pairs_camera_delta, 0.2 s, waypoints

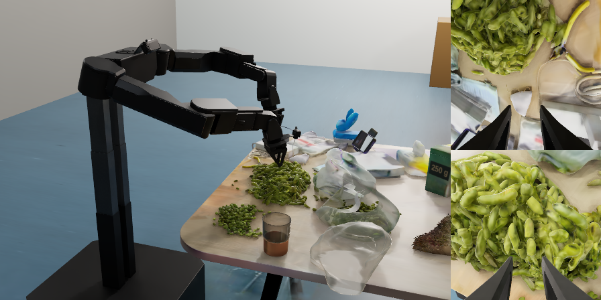R 201 44 1960, 23 88 41, 24 35 -90, 33. L 204 -78 2152, 21 96 18, -67 0 74, 33. Camera 818, 0 -94 -34

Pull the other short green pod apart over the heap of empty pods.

R: position x=-20 y=-15 z=-50 rotation rx=+0.6 ry=+0.6 rz=-0.7 grip=+2 | L: position x=+0 y=+0 z=+0 grip=+1
